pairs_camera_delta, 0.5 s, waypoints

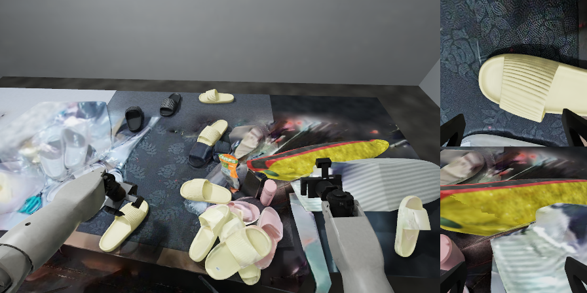R 355 122 813, 9 -21 97, 99 -8 -11, 89. L -385 241 914, 9 59 80, -34 77 -54, 89. Base. Camera 989, -1 -66 -75

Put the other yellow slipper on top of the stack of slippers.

R: position x=+0 y=+0 z=+0 | L: position x=-23 y=+7 z=-4 rotation rx=-1.7 ry=+2.3 rz=+8.0 grip=+1 | base forward=+0 left=+0 turn_left=+0.0
